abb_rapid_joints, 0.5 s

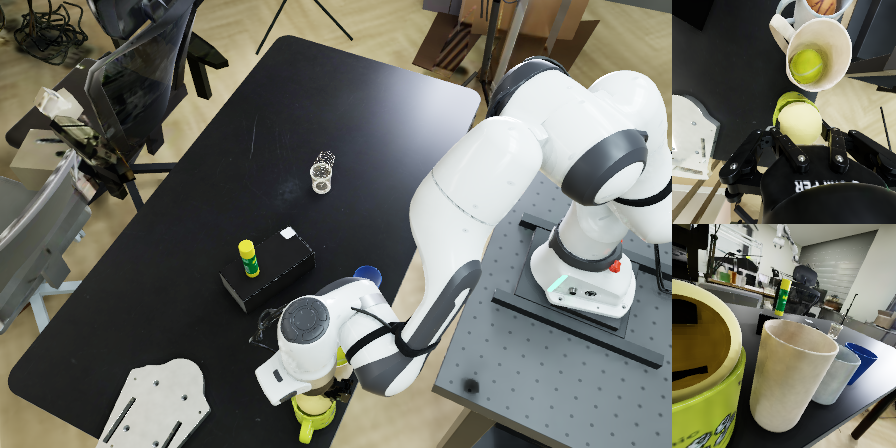R joints 49 32 5 -111 -3 143 -48, 371 497 110, 0 -1 -100, -97 -23 1, 64. Camera 203 752 1156, 24 -50 -83, -90 -44 0
MoveAbsJ [48.6,31.7,4.7,-111.2,-2.6,143.1,-48.0], vmax, fine, tool0;
g_MoveTo 64.2;

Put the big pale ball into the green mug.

MoveAbsJ [48.5,32.3,4.7,-111.1,-2.8,144.1,-47.7], vmax, fine, tool0;
g_MoveTo 24.0;
